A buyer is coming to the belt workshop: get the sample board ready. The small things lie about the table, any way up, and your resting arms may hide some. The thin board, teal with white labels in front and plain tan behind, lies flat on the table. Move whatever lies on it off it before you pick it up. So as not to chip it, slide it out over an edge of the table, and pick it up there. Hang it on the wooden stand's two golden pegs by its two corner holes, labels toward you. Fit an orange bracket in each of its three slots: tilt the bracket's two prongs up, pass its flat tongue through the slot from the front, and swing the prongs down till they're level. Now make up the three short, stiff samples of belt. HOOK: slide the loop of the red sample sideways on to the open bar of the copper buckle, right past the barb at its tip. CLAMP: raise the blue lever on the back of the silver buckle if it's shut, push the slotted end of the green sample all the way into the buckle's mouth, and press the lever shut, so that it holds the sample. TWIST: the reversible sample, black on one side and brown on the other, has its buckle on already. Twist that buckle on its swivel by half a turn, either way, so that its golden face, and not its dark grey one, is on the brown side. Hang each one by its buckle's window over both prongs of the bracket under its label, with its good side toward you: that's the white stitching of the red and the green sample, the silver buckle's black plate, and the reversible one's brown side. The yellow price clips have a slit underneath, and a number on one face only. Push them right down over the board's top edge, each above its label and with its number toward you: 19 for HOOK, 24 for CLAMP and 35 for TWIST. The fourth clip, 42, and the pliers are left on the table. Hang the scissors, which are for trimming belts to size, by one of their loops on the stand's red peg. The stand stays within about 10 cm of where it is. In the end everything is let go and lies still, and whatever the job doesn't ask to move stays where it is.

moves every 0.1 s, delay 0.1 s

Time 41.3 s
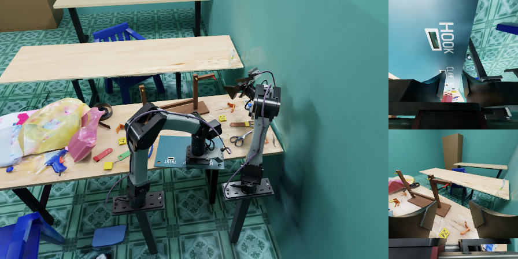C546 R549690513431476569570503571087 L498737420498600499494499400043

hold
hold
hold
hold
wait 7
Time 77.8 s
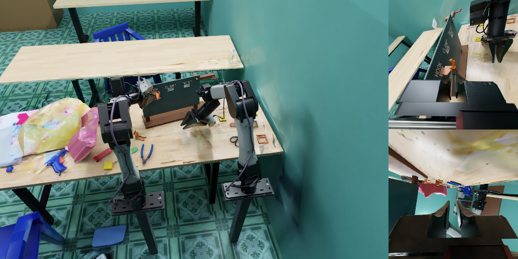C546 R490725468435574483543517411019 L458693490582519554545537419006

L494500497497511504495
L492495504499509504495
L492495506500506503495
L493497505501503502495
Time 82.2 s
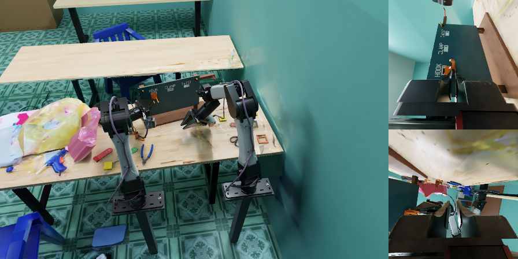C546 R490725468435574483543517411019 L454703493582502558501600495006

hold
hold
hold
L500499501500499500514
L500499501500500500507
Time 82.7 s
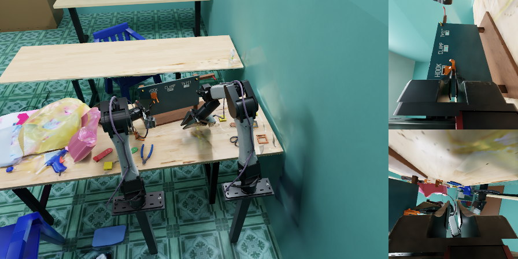C546 R490725468435574483543517411019 L454703493581502558501600495007

L502499498500502500514
L506499494500505500506
L495495485501506500505
L484490476502507501500
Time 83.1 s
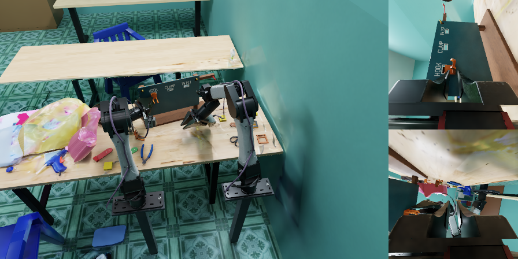C546 R490725468435574483543517411019 L454703494580502560501600495021

L476492472501506500500
L471491472501504500500
L484495478499504499500
L497499484496505498500
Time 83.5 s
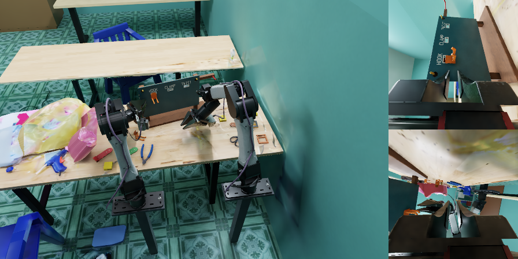C546 R490725468435574483543517411019 L444703489579502561503600494021

L501500484488502494500
L498499482480499490500
L491492476476493487500
L483487473474487486500
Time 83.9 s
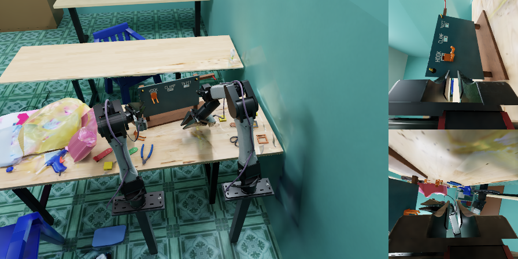C546 R490725468435574483543517411019 L444703486578504562508598483021

L481491467472483483500
L482496465470481481500
L482510466465477476500
L481520469462473473500
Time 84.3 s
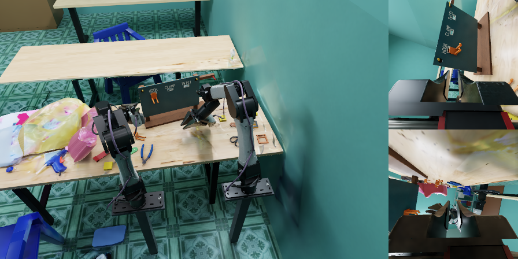C546 R490725468435574483543517411019 L438697477567508574527590466021

L482522479461470471500
L484520487462469470500
L483521495464468470500
L482520499465468471500
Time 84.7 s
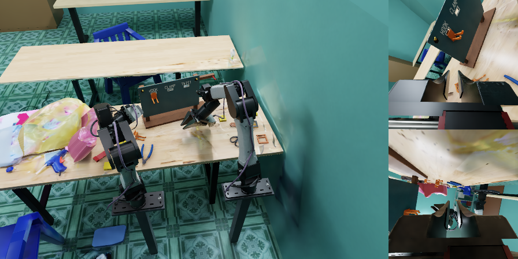C546 R490725468435574483543517411019 L432702471546521586561564452021

L480520504466467472500
L479522506465465472500
L478528508463463470500
L477530508461460469500
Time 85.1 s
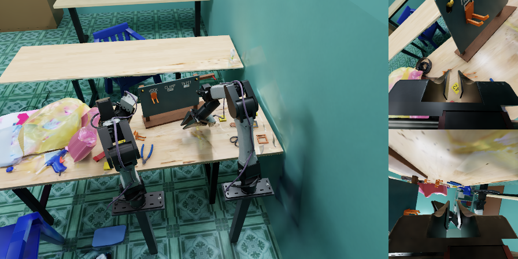C546 R490725468435574483543517411019 L426709473524541588588528463021

L473526512464455470500
L471522515466452473500
L474522513471448477500
L477522508473445481500
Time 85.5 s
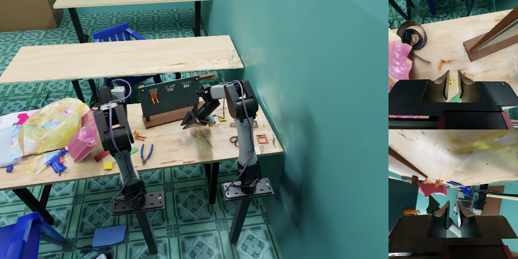C546 R490725468435574483543517411019 L416716480502566575600495502021

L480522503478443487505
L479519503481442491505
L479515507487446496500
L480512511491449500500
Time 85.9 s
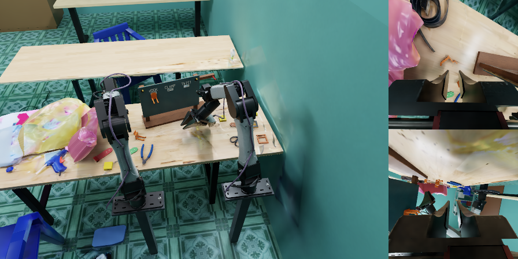C546 R490725468435574483543517411019 L410723484476581553583488554026

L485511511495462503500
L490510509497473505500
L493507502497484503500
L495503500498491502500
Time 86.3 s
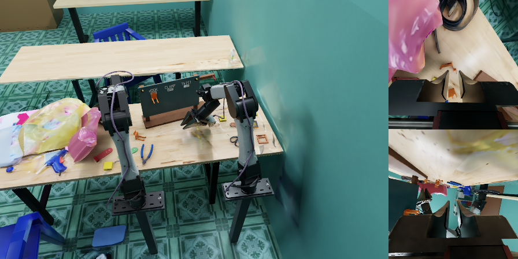C546 R490725468435574483543517411019 L406727489457582537558494581026

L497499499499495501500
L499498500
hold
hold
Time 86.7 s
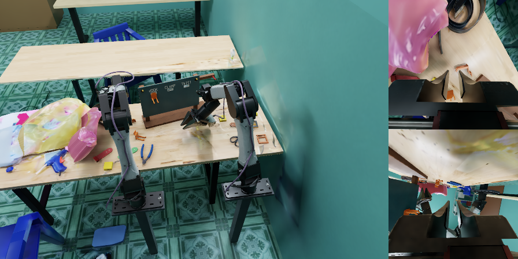C546 R490725468435574483543517411019 L405727488454582534553495585026

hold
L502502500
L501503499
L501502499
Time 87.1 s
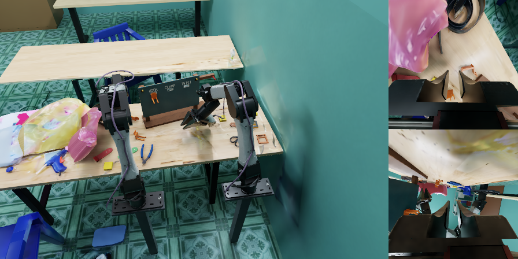C546 R490725468435574483543517411019 L405727489454582533553495585026

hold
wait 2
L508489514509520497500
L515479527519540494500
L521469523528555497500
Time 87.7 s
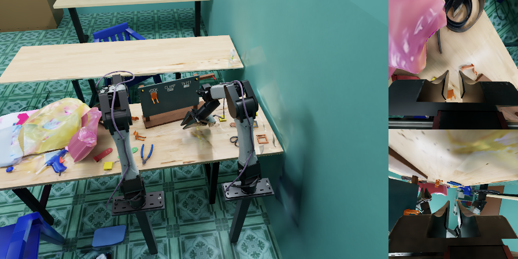C546 R490725468435574483543517411019 L406728489457583536559495581026

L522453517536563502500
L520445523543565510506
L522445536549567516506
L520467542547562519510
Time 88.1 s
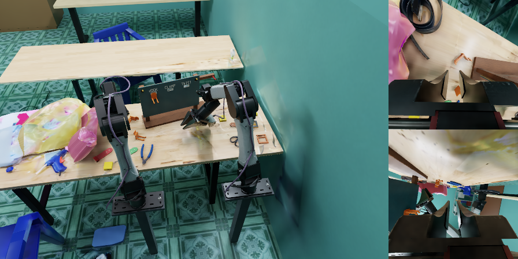C546 R490725468435574483543517411019 L411725490488572568590478538030

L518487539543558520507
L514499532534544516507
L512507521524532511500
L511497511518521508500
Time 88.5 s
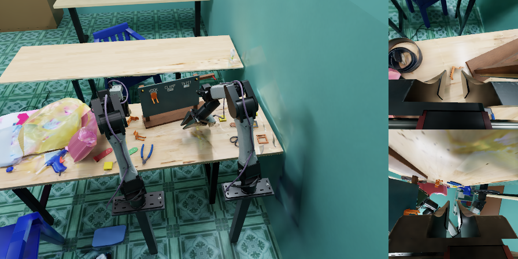C546 R490725468435574483543517411019 L415727500518550585598486488040

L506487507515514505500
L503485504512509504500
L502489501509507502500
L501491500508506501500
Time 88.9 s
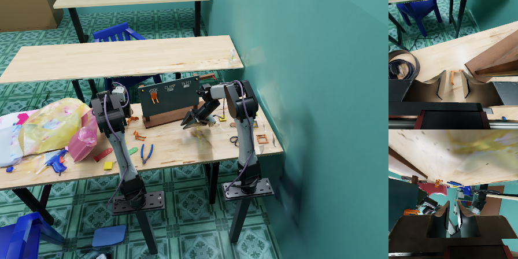C546 R490725468435574483543517411019 L417727503524544586597492477041

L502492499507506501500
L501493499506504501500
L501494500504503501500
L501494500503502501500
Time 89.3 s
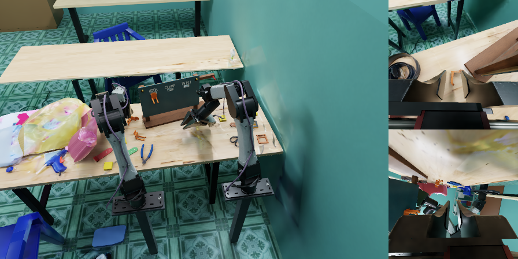C546 R490725468435574483543517411019 L417726503527540587596494473041

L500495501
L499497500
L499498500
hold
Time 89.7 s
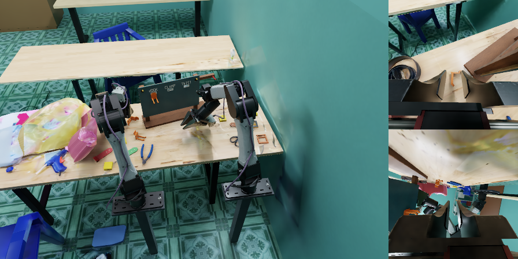C546 R490725468435574483543517411019 L417725503529539588595495471041

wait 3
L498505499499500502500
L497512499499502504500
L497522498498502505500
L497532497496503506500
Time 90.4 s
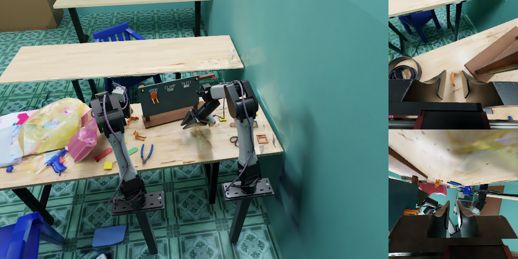C546 R490725468435574483543517411019 L417725503529539588595498470041

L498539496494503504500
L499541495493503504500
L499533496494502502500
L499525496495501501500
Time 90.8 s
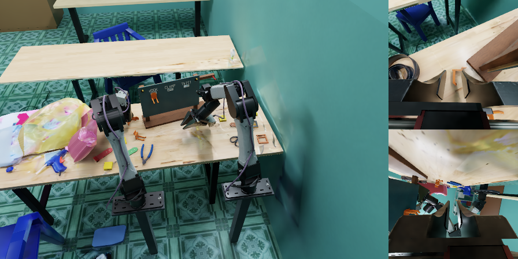C546 R490725468435574483543517411019 L416733502530542586594501467041

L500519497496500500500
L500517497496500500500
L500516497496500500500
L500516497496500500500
